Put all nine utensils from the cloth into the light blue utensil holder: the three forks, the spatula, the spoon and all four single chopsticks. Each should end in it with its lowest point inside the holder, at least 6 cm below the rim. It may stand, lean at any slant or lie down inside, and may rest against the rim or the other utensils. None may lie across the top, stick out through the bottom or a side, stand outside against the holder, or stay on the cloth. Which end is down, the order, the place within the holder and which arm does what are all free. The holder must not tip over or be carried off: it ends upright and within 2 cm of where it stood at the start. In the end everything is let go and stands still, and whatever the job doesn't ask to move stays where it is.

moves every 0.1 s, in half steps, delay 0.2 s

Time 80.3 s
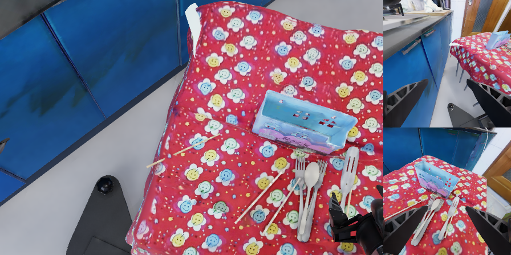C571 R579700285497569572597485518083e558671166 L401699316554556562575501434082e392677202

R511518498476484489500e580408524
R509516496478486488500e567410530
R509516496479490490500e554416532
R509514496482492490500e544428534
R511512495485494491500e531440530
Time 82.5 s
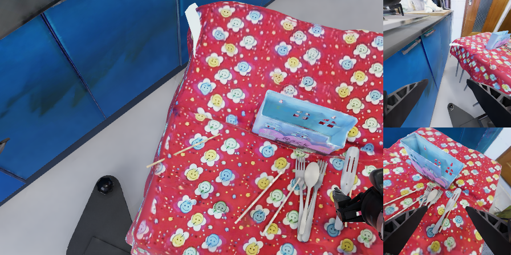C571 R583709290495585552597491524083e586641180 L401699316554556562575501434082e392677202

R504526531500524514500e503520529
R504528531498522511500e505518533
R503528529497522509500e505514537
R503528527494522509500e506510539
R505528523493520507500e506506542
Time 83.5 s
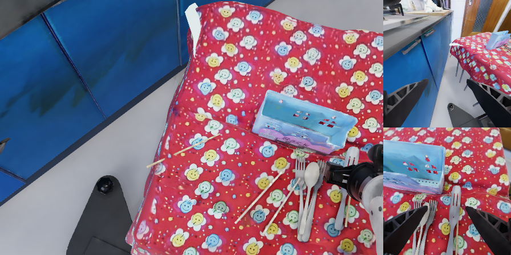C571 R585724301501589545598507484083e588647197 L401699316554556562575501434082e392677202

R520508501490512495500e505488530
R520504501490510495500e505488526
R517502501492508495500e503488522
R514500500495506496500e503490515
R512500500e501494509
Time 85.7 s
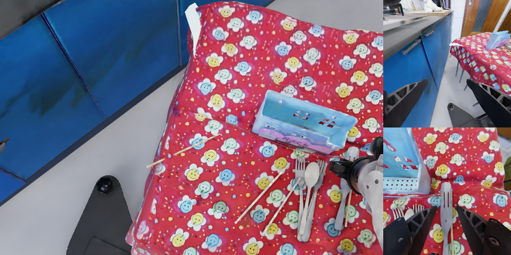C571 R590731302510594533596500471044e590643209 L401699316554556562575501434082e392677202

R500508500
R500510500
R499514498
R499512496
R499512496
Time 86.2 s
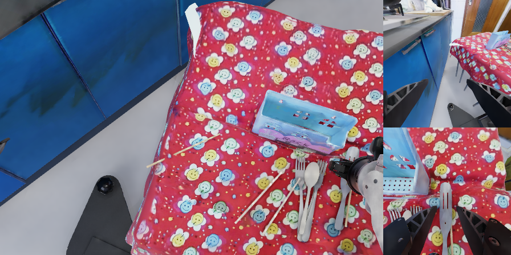C571 R590733302510594533596500471044e589643209 L401699316554556562575501434082e392677202

R501512497
R499514498
R499510498e500494507
R498510497e502492506
R502506499
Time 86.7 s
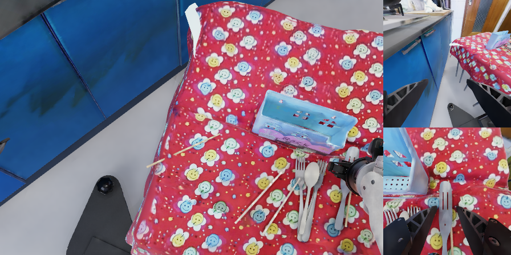C571 R590735302510594533596500471044e589644210 L401699316554556562575501434082e392677202

R502508499
R502508499
R500510500
R499510498
R498512497
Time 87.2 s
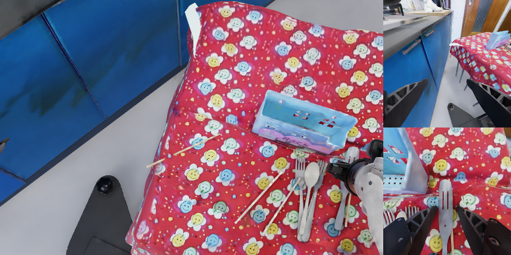C571 R590737302510594533596500471044e589643211 L401699316554556562575501434082e392677202

R499512496
R500500500
R500500500500500500500
hold
hold
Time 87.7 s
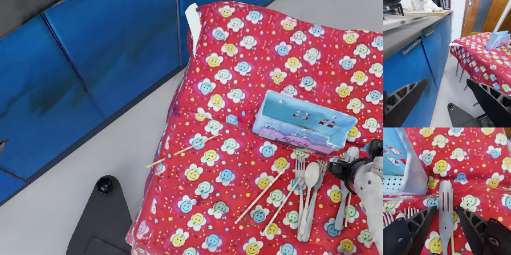C571 R591737303510594534596500471044e589643211 L401699316554556562575501434082e392677202

hold
hold
R499502498500500500460
R499502498500500500460
R499502498500500500472
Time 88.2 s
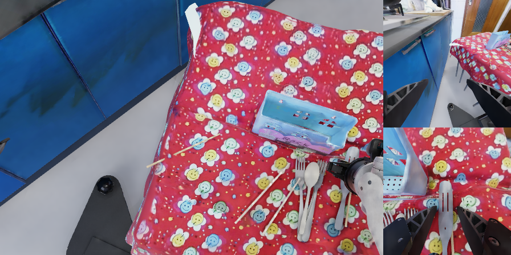C571 R591737303510593534596500470036e589643211 L401699316554556562575501434082e392677202

R500500500500500500472
R500500500500500500472
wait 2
R500486500497500499490
R499472498
R501444504500496500490
R503424508500494500490
R503410512512492497490
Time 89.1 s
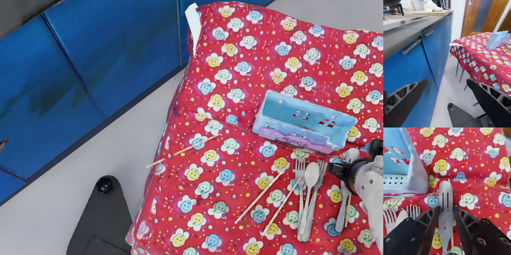C571 R590734302510594532596500471028e590642210 L401699316554556562575501434082e392677202

R502406513523488495490
R498424508532488494490
R497438509538490492490
R489452505536492493490
R482454509536492493490
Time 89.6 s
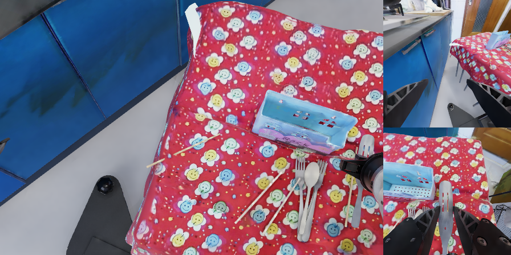C571 R591714304511587549598500479028e591634199 L401699316554556562575501434082e392677202

R469454518534492494490
R459454525536492496490
R447454532536490496490
R442456536536492496490
R440454539537492498490
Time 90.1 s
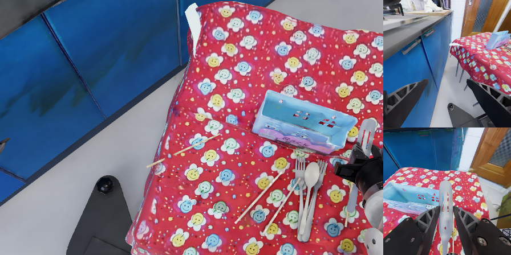C571 R585701309511564576599500486028e591630190 L401699316554556562575501434082e392677202

R440456539537492498490
R443456540536492496490
R440456539535492499490
R441454538536492500490
R441456538537492498490
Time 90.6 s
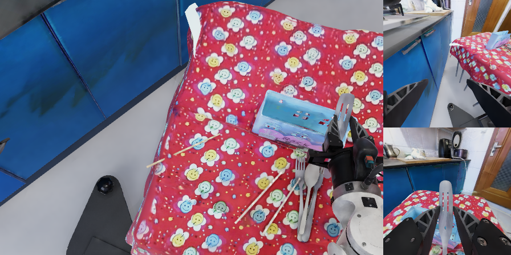C571 R570688320507534594600499493028e591633193 L401699316554556562575501434082e392677202

R445458541535492499490
R447458539536492500490
R450454540536494500490
R448458541536494500490
R458462535532494501490
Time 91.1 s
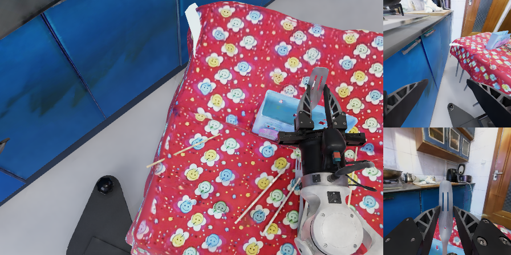C571 R555675330500500600600499500028e590642202 L401699316554556562575501434082e392677202

R468472528523496502490
R487486516512500500490
R497494507
R504498502
R503498501
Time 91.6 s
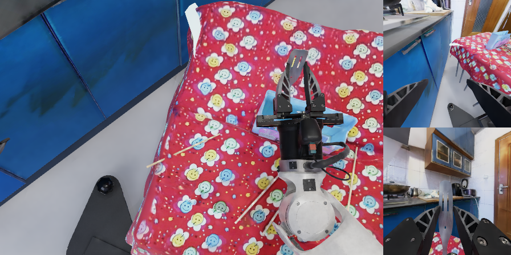C571 R546668336496480598600499504028e587650212 L401699316554556562575501434082e392677202

R503498501
R504496502
R502496503
R501498502
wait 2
R502522506497500502490e497504507
R501582516487500506490e490514525
R498650523474500508490e482526545
R499678520469500504490e476530554
R499658513476500499490e473526551
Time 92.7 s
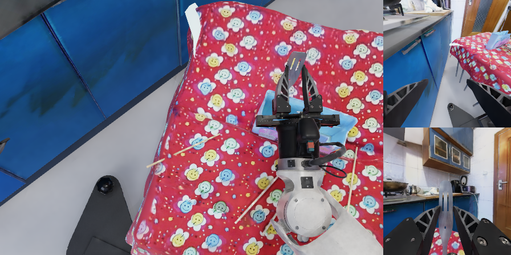C571 R547679339497486599600503503028e586652215 L401699316554556562575501434082e392677202

R500604507483500497490e481516536
R499544503492500498490e493506514
R501508502
hold
hold
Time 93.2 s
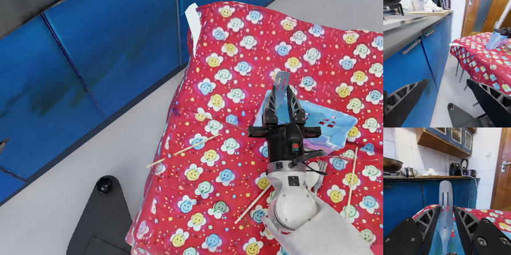C571 R547706342498501600600504502028e581656224 L401699316554556562575501434082e392677202

hold
R499500498500498500514
R499498496500500500514
R502490482497500499512
R499480469
R499468448483500499500
R497460433468500499500
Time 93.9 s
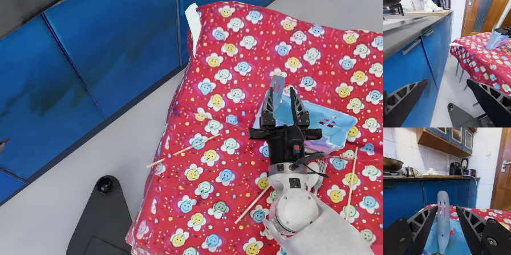C571 R547705339498502600600504502041e583654221 L401699316554556562575501434082e392677202

R494444425467498500500
R493442423467498500500
R495446434467498500500
R493452445469498501500
R494468473486498500500
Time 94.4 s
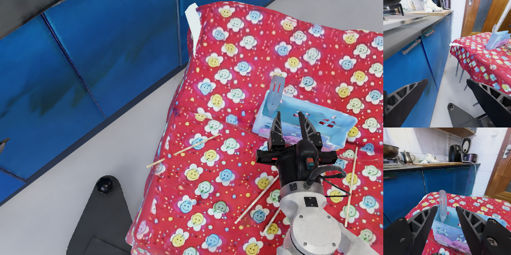C571 R548696321499532595600503501041e590640205 L401699316554556562575501434082e392677202

R494482494
R497498499
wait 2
R481514500490512507500
R466530503480524513500
R448534505478524514500
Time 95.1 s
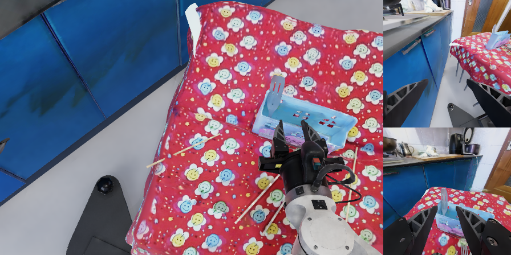C571 R548692316500543590600504498041e591635201 L401699316554556562575501434082e392677202

R453536505479524511500
R453538505478526514500
R457538504478528514500
R458538506478526514500
R458540506478526514500
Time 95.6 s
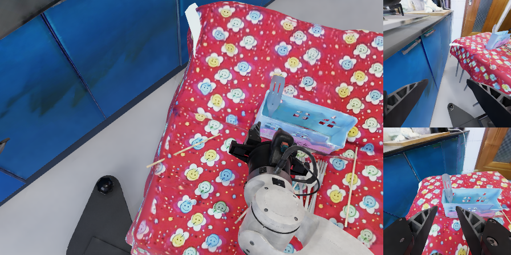C571 R537701317515561578595513472041e587643219 L401699316554556562575501434082e392677202

R460540505477528513500
R460540505477528513500
R461538506478528514500
R460540505478528514500e453508564
R460540505477528513500e453498564
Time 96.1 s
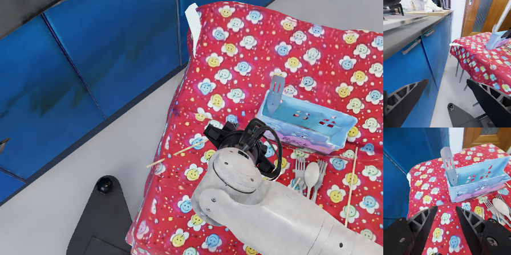C571 R527711318523578559583515446041e577651238 L401699316554556562575501434082e392677202

R465536509478528510500
R464538507477528513500
R462538504478530514500e451498546
R479524501486518507500e474480534
R487516509491514504500
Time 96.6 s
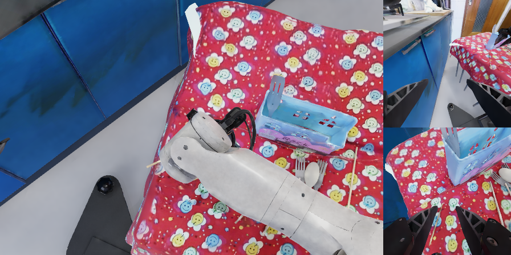C571 R516721319524591534564511424041e565654252 L401699316554556562575501434082e392677202

R481524503486518507500
R476526499486518507500e470490527
R488516500492510505500e485476522
R495508508496506501500
R492512503494510502500
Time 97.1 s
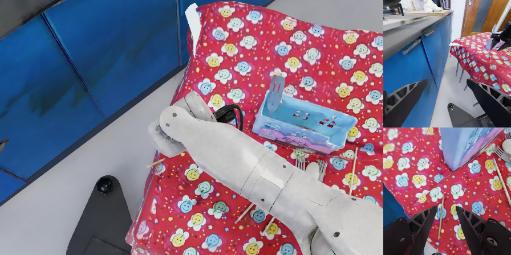C571 R510727319521596519552506415041e557652259 L401699316554556562575501434082e392677202

R487514499492510503500
R492514498493508504500e488478518
R492512498495506503500e490468518
R503504505497504499500
R497506502496504501500
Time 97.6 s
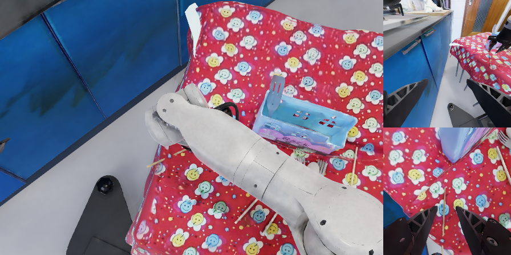C571 R507729319519597513546503411041e553649262 L401699316554556562575501434082e392677202

R494508502496506501500
R493508500497506502500e489490509
R498506497e497488507
R507500503
hold
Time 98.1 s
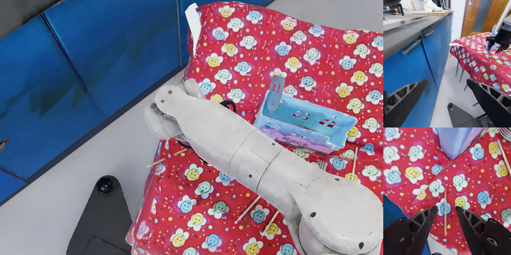C571 R505731319518598509542500409041e551646264 L401699316554556562575501434082e392677202

hold
hold
R500506500500500500481
R501508502500498500481
R502512499499498498489
R501512497
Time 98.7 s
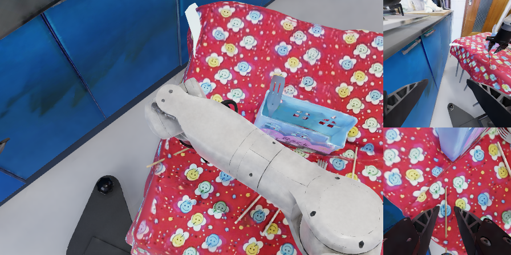C571 R506731320519598509542501409028e551646265 L401699316554556562575501434082e392677202

R499512498
R500512500
R501514497
R501512497
R499510498
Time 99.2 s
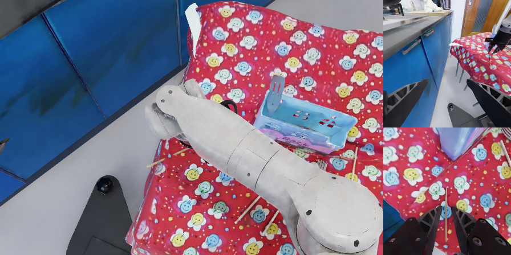C571 R506733320519598509543500409022e550646265 L401699316554556562575501434082e392677202

R499512498
R498514497
R498512497
R499510498
R501510497
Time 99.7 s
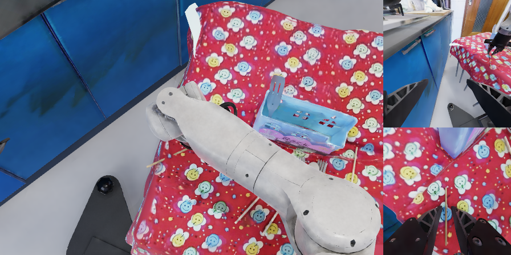C571 R506735320519598509542500409022e550648265 L401699316554556562575501434082e392677202

R501510497
R499508498
R499508498
R499508498
R501506497
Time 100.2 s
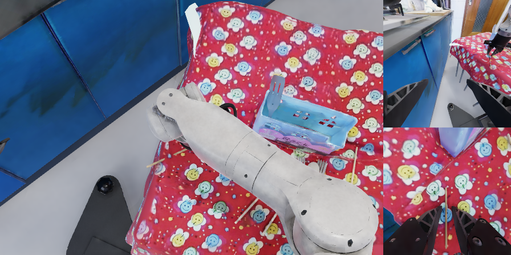C571 R506737320519598509542500409022e549648265 L401699316554556562575501434082e392677202

R500500500
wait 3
R500500500500500500478
R500500500500500500478
R500500500500500500492
hold
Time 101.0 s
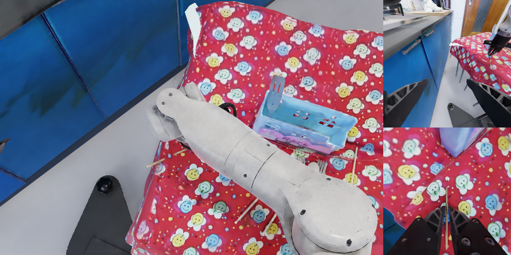C571 R506737321519598509543500410006e549648265 L401699316554556562575501434082e392677202

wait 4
R502488499
R503474498
R509456499502496496498
R513444498506492491498
R522444500511484483498
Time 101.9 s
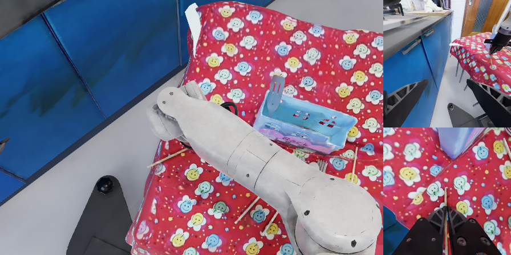C571 R507734320520598509543499410003e550646265 L401699316554556562575501434082e392677202

R528450499514480477498
R529452497517478475498e508428512
R528452499517478475498e503420512
R534448504519476474498
R533452503520476475498
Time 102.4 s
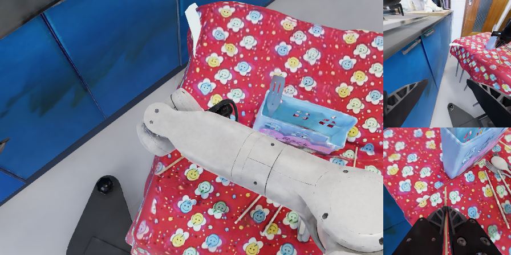C571 R513721319534591523556501417003e554634266 L401699316554556562575501434082e392677202

R533454500518478476498
R532452501518478476498e491420501
R534452504522478479498e487412499
R537448509523478477498
R537452505522478479498
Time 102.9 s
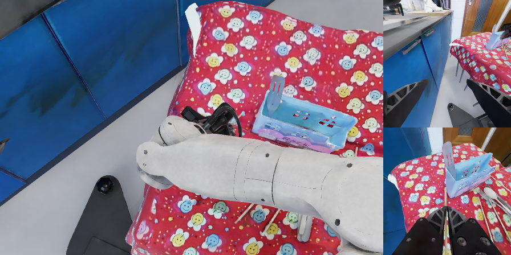C571 R521709321545577546571501430003e555618266 L401699316554556562575501434082e392677202

R535452506523478480498
R536452508524480482498e494444487
R534452509522480483498e491446487
R535452510524478482498
R537452509525478484498
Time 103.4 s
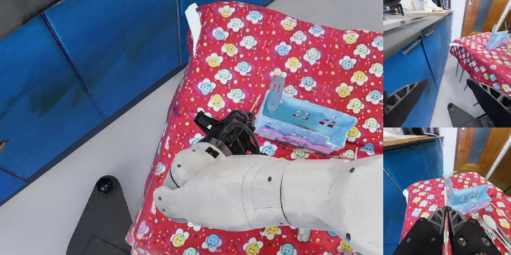C571 R529696323545556570583501445003e554604264 L401699316554556562575501434082e392677202

R538454511523478485498
R539454513525480486498
R542454513526480488498e529490479
R539456513526480488498e556510468
R545460511527484490498
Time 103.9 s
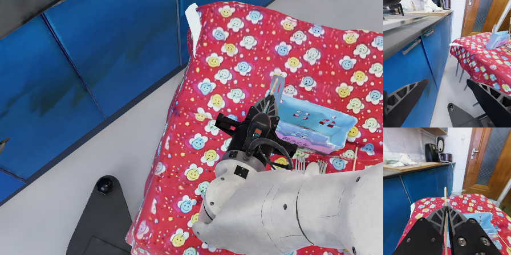C571 R538683328534531589593501464003e555595259 L401699316554556562575501434082e392677202

R542464513526482492498
R545460518526482492498e571526448
R546458520527482494498e574532442
R541468516522486497498
R535476513518490498498
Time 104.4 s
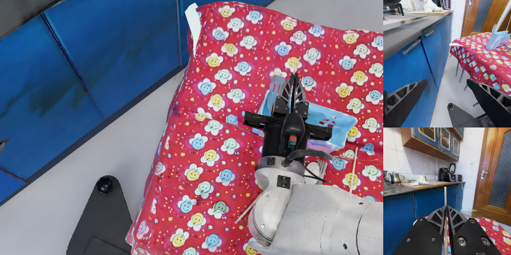C571 R546670333517503599599500483003e569599250 L401699316554556562575501434082e392677202

R517488508509494499498e527518473
R510500501e515512486
hold
hold
hold
